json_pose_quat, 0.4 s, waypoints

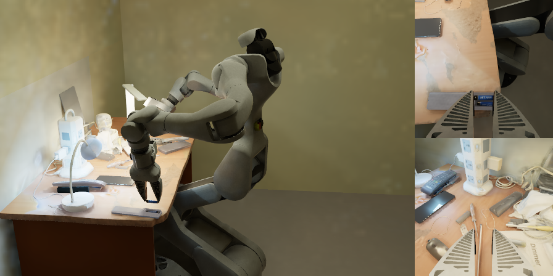R 316 -55 90, 42 57 -71, 80 -60 0, 36. L -42 348 65, 9 -33 -94, -96 -29 0, 41. Base. Camera -890 1517 818, 44 -83 -34, -88 -47 0
{"right": {"position": [0.316, -0.055, 0.090], "rotation": [0.173, -0.827, -0.411, -0.342], "gripper": 0.036}, "left": {"position": [-0.042, 0.348, 0.065], "rotation": [0.106, 0.790, -0.588, 0.139], "gripper": 0.041}, "base": [0.000, 0.000, 0.000]}

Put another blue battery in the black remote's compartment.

{"left": {"position": [-0.047, 0.349, 0.056], "gripper": 0.036}}
